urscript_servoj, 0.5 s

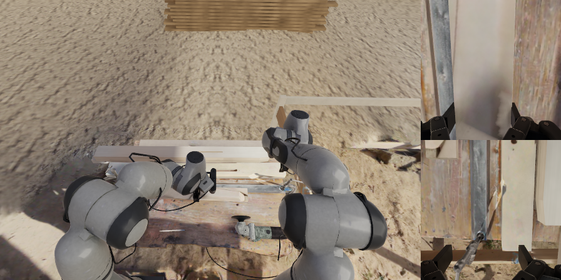R joints 16 8 -23 -119 3 125 -101, 558 -374 213, -1 0 -100, 100 2 -1, 88. L joints -29 15 -1 -134 2 149 57, 449 42 73, 0 0 -100, -100 1 0, 71. Camera -53 -33 1150, 63 1 -78, 3 -100 1
servoj([0.2709, 0.1333, -0.4031, -2.0808, 0.0439, 2.1883, -1.7640]) # right
rq_move(0) # right
servoj([-0.5055, 0.2552, -0.0214, -2.3362, 0.0418, 2.5957, 1.0006]) # left
rq_move(51) # left

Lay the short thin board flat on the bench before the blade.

servoj([-0.5801, 0.2565, -0.0541, -2.4133, 0.0705, 2.6738, 0.8679]) # left
rq_move(168) # left
